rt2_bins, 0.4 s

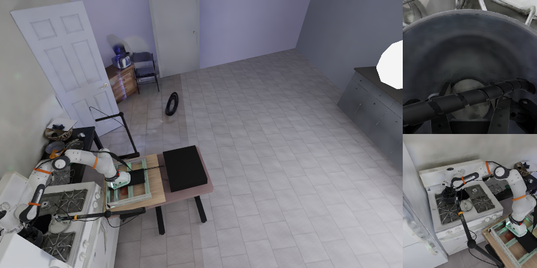R 574 471 54, -7 19 -98, 97 25 -2, 61. Camera -526 1364 1767, -19 -69 -70, -96 26 0

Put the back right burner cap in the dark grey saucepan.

0 128 128 128 128 127 128 35
